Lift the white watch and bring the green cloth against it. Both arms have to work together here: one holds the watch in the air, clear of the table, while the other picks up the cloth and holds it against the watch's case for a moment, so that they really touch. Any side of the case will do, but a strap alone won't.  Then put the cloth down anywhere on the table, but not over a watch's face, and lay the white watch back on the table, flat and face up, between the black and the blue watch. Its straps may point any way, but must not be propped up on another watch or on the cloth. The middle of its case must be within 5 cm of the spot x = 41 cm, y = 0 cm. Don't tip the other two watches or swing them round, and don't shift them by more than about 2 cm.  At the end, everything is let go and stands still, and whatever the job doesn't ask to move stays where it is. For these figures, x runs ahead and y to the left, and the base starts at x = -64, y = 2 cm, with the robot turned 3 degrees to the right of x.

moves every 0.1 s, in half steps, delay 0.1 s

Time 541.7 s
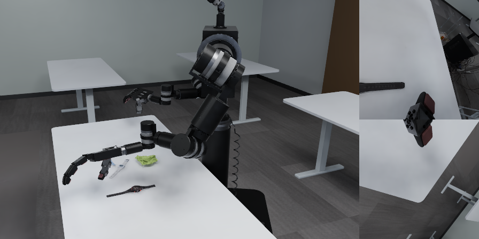C520 R419702853420560494496504600117e539661837 L396708606428565525529495596122e513662596 E500552

Re500500500 Le500500500
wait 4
R506502483500494500460 L505500507500508500460
R512502464502490500460 L510500517500516502460
R520502431504480500491 L522502530500528504488
R526502400504470500489 L529502543500540504484
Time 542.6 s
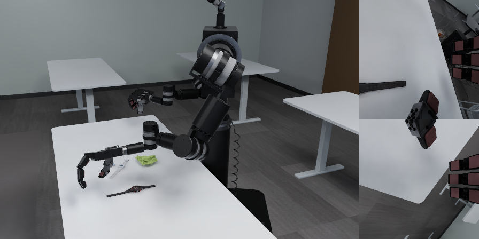C520 R421702847420560490489503599071e542662837 L397708610430564532538495592074e515662592 E500552

R535504387504468500500 L536502548498546504500
R536504381504466502500 L538500552498550504500
R536504379504464500500 L538502550498550504500
R536504381504464500500 L538502550498550504500
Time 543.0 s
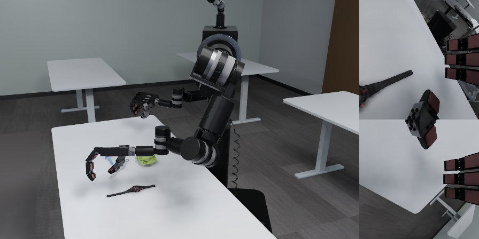C520 R428702819426561470461499592066e552664838 L405708624447561559573497568067e524660573 E500552

R536504381504466500500 L538502550498550504500
R536504381504466500500 L536502550498550504500
R534502379504464502500 L534500550499552506500
R534502379504464500500 L534500550499550506500
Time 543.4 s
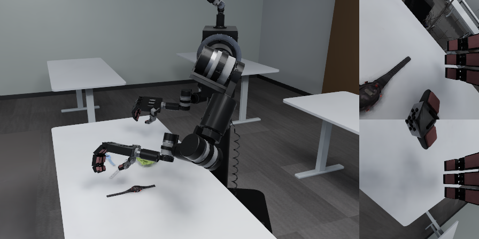C520 R436703792437562453437496578066e556664837 L414708637473558577594499534067e523654558 E500552

R536504379504466500500 L532500549497550506500e461472460
R536504379504466502500 L532500553497552506500e459476475
R534502379504464500500 L530502549495548509500
R532500379504464500500e512504468 L526500545497544508500
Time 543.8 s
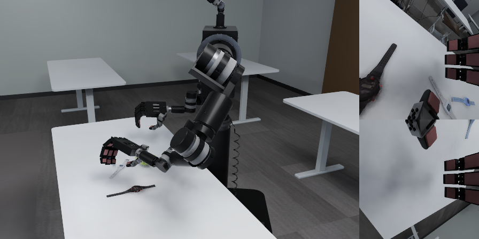C520 R444703765452564439419494558066e557665835 L422707649502557582600503496067e516649552 E500552

R534500379504466502500e515506458 L520502532497530506500
R536504383504468500500 L510504517496518504500
R534502379504464500500 L505502509500508500500
R532500379504464500500
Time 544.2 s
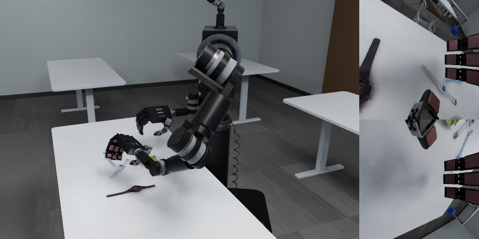C520 R451703742468566432407492537066e557665828 L425707654513559580598506479067e514649554 E500552

R532500379504466500500e499500446 Le518514512
R532500379504466502500e504500437 Le522516515
R532500385502468500500
R529500394502470500500
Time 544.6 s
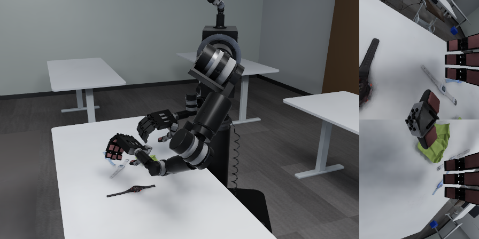C520 R459704712489568428401491507066e553665818 L425707654513559580598506479067e516651555 E500552

R519500423502480500500e470494469
R512500450502486500500e477496481
R507500477500494500500 Le514510512
R500500496 Le513510510
